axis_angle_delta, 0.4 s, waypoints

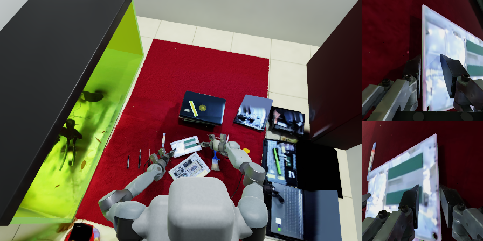R 547 -100 21, 32 72 -62, 22 -69 -69, 24. L 493 84 21, 68 -40 -61, 22 -68 70, 23. Camera 1 50 1538, 44 -1 -90, 0 -100 1

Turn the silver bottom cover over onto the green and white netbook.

right position: 0.0 0.4 0.1; rotation: 0.87 0.44 -0.21 0.3; gripper: 1.1
left position: -0.1 -0.3 0.0; rotation: -0.29 -0.08 -0.95 0.6; gripper: 1.1
